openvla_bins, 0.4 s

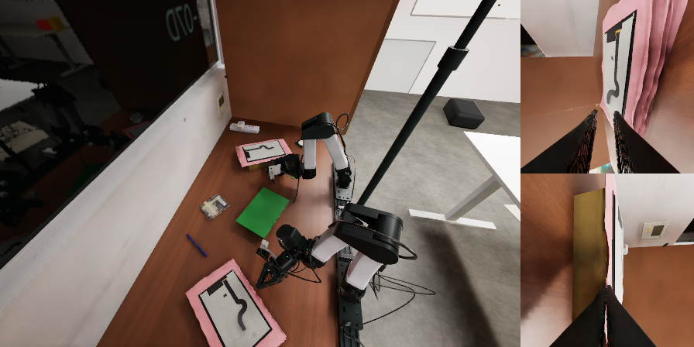R 68 -68 1134, -62 -36 70, -9 -85 -51, 1. L 2 369 679, -76 63 -16, 25 52 82, 20. Camera 835, 0 -69 -73

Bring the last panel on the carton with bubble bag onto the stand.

135 139 114 127 129 128 0 128 128 128 128 128 128 58
